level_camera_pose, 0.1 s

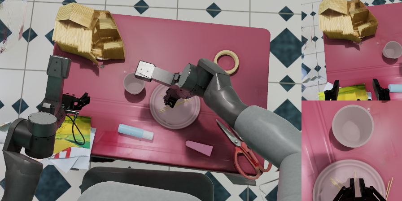R 53 1261 329, -26 96 10, 37 0 93, 10. L -213 1109 293, 12 82 56, 98 0 -21, 70. Camera 1279, 0 97 24, 100 0 0
R513815332474596510537500593010 L447777323512582556598500479070

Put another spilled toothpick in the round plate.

R513812333475596510539500592010 L447777323511582556598500479070
